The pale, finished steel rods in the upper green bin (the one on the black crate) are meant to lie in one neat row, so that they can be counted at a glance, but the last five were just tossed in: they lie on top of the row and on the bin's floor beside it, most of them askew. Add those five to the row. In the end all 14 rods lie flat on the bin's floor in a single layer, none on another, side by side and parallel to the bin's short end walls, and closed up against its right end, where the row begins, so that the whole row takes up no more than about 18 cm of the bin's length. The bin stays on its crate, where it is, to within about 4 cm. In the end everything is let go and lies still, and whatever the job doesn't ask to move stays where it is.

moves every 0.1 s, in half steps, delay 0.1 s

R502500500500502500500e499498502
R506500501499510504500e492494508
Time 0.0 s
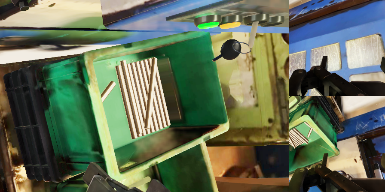C546 R589607244511589544403501523088e542560103 L463604276514587548403503524088e437562127

R515500503498520509500e484486518
R526502504497534513500e473474533
R539502507496546517500e463462550
R546502512495558522500e455450570
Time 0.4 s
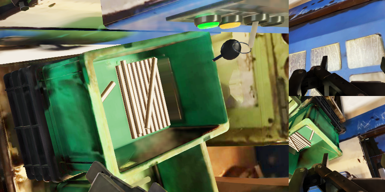C546 R591608244512590543406496534088e540559105 L463604276514587548403503524088e437562127

R554500518494570526500e451440588
R561502522493578531500e453432604
R566508527494586534500e461428619
R571514530494592536500e469428629
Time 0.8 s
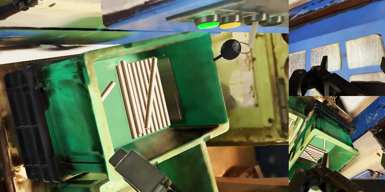C546 R599609244514592537426485566088e534553115 L463604276514587548403503524088e437562127

R575518531495596540500e480430639
R578522533496600542500e494432644
R580528534496602544500e508438644
R580532534497604546500e523442645
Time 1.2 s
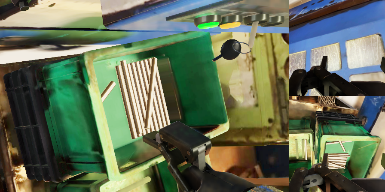C546 R609613247513595530464476590088e530545129 L463604276514587548403503524088e437562127

R581538536497604548500e538448641
R580540534500604549500e551456634
R580542534500604549500e563462625
R578542533502600551500e572470612
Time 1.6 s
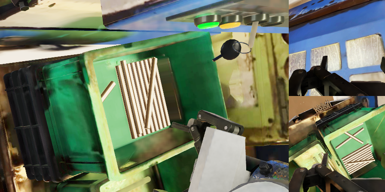C546 R621620249506597524521475594088e534539147 L463604276514587548403503524088e437562127

R573540532502596549500e580476600
R569538531503592549500e583482587
R565534530503586547500e584488574
R560530527504580544500e583492562
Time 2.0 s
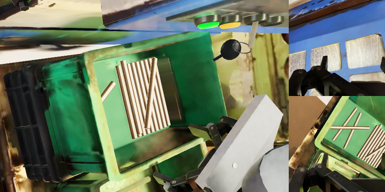C546 R633628252496597525573486567088e544535162 L463604276514587547403503524088e437562127

R554524526504570542500e578496551
R547518524505562538500e571498540
R539512524504552534500e563500530
R530506522505540528500e550502521
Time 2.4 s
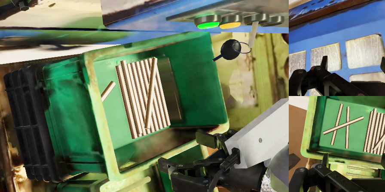C546 R641633253488595529592499539088e554534168 L463604276514587547403503524088e437562127

R517500521505528519500e536502514
R509494519503516514500e521502509
R500490516504510509500
R497488515504506507500
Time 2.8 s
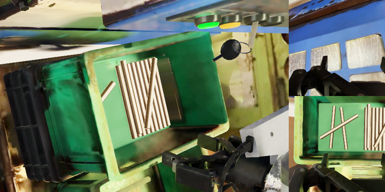C546 R644635254486594531595505530088e558535170 L463604276514587547403503524088e437562127

R497488513504504507500
R499488513503504505500
R499488513503504505500
R499488513503504505500
R498488511501504506500
R498488511501504506500
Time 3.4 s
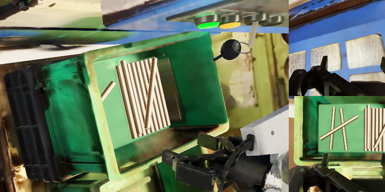C546 R643635254485594531595505530088e558535170 L463604276514587547403503524088e437562127

R500490508501504506500
R500492508503504505500
R500494508
R499496506
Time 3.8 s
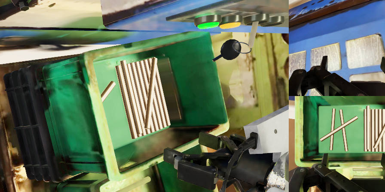C546 R643634254485594532596506529088e558535170 L463604276514587547403503524088e437562127

R499496506
R499496506
R499496506
R499496506
R499496506
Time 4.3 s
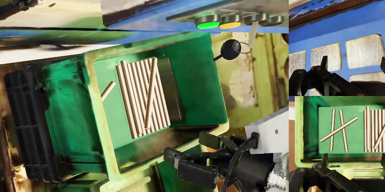C546 R643634255485593532596506528088e558535170 L463604276514587547403503524088e437562127

R499498504
R501498504
hold
hold
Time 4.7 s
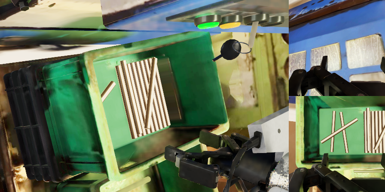C546 R643633255484593533596507528088e558535170 L463604276514587547403503524088e437562127

hold
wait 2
R491526514496510501460
R482552527494522501460
R481560531494524501460
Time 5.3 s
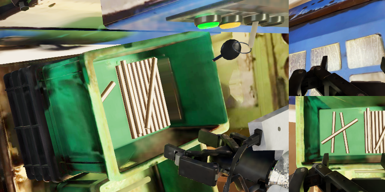C546 R643634256483593533596508525079e559535171 L463604276514587547403503524088e437562127

R481578531492528500464
R480586529489532498479
R482586527489534498487
R478590528487534499500
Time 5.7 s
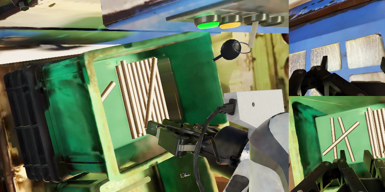C546 R639644263485594532599512509035e563535173 L463604276514587547403503524088e437562127

R474590527485534497500
R475584525485532497500
R477576522485530497500
R481568515485528497500
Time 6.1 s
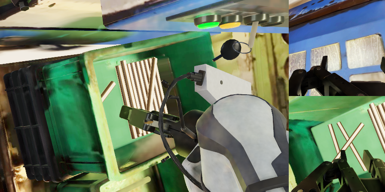C546 R635657269488595529598516487034e569537176 L463604276514587547403503524088e437562127

R486558510486524495500
R487550505488518495500
R492534500490510494500
R493530498490508494500
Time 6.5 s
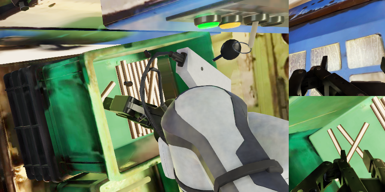C546 R632664271489596526595518473034e574538178 L463604276514587547403503524088e437562127

R497526497490508492500
R498526499490508492500
R498528500492508492500
R498528500492508494500
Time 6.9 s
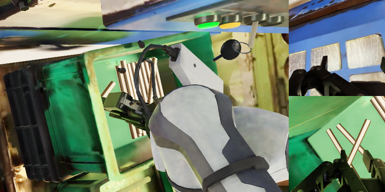C546 R631666271490597523593518466034e576539179 L463604276514587547403503524088e437562127

R498528500492508494500
R500524498492504494500
R504518499494500493500
R506512499496498493500
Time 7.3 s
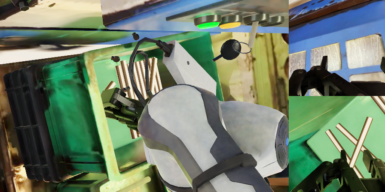C546 R630669271490597521590518461034e578539180 L463604276514587547403503524088e437562127

R508508500498496490500
R506506499498496490500
R506506499498496490500
R504506499498494490500
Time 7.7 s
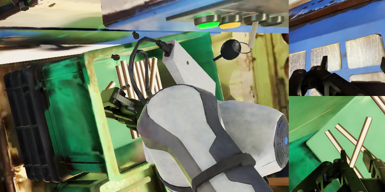C546 R631669271490597521590518460034e578539180 L463604276514587547403503524088e437562127

R504506499498494490500
R504506499498494490500
R506506499498494490500
R505506497498494490500
R505506497498494490500
R505506497498494490500
R505506497498494490500
R505506497498494490500
R501508498496496493500
R499508496
R497506495
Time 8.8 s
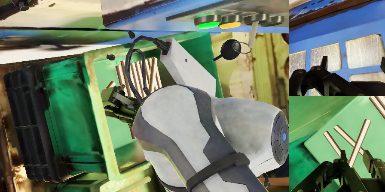C546 R631669272493598520591514462034e578540181 L463604276514587547403503524088e437562127

R499504494
R501504494
R501504494
R499504494
R499504496
R499504496
R499504496
R499502496
R501512494500502498500
R500522492497504497500
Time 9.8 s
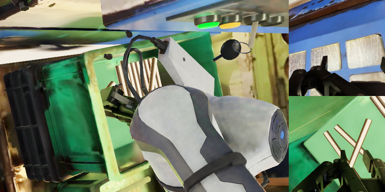C546 R631670272493598519592514462034e579540181 L463604276514587547403503524088e437562127

R500526492
R499526494
R497522497
R499518494
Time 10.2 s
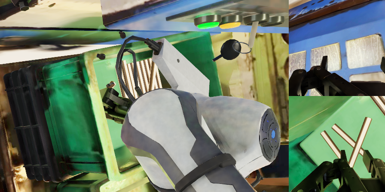C546 R632673271494598518591512461034e580540182 L463604276514587547403503524088e437562127

R499512494
R499508494e492500508
R499506494e490498509
R496506493
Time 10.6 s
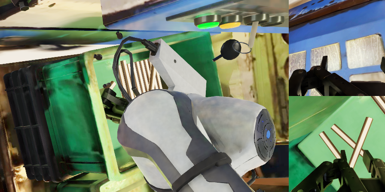C546 R632674271495598518591512461034e581541182 L463604276514587547403503524088e437562127

R494506491498502500466
R494504491499502502466
R494504491500502502467
R492504492500502502483
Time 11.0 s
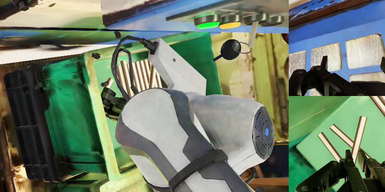C546 R632674271496598518591511461012e580541183 L463604276514587547403503524088e437562127

R492504494500502502488
R492504494500502502488
R492504494500502502488
R492504494
R492504494
R492504494
R492502494
R489488490
R485474487
R487470491
R493464496
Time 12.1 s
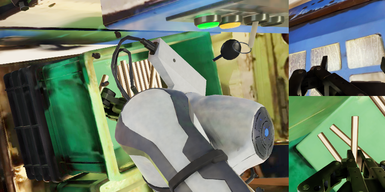C546 R632675271496598518591511460012e580541183 L463604276514587547403503524088e437562127

R493466496
R493466496
R493466496
R493468496
R493468496
R493468496
R493468496
R493468496
R495470497
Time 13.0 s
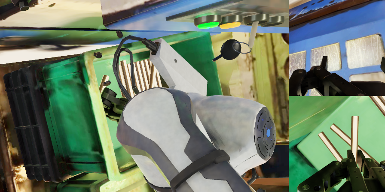C546 R632673271495598518591512459012e579540183 L463604276514587547403503524088e437562127

R496478499
R496490501
hold
R496504499
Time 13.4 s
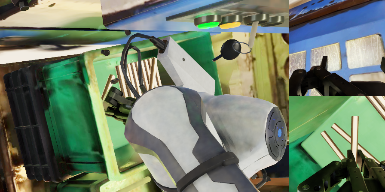C546 R632669271496598518590511459012e577539182 L463604276514587547403503524088e437562127

R498506499
R498506499
R498506499
R498506499
R498506499
R498506499
R498506499
R500504500
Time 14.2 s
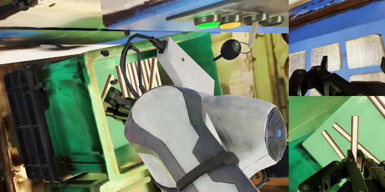C546 R631670271495598518591511459012e577539182 L463604276514587547403503524088e437562127

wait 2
R502502501
R502502501
R514510507500492500490
R527520510500484498490
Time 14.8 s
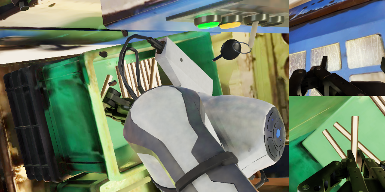C546 R631670271495598517591511461012e577539182 L463604276514587547403503524088e437562127

R536522514497468497490
R548522519495458495490
R557522521494450493490
R561524524494446491490
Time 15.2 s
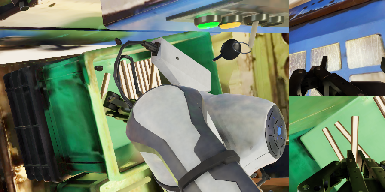C546 R633671271495599516597509478012e579540183 L463604276514587547403503524088e437562127

R563524524494446491490
R561524522494446491490
R561524522494446491490
R560522520493444489490
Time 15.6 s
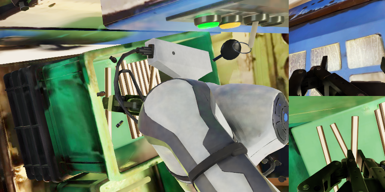C546 R639672274495599513600505505012e585543184 L463604276514587547403503524088e437562127

R556522519496452491490
R549520517496460491490
R541530515497476495490
R532538513495486495490
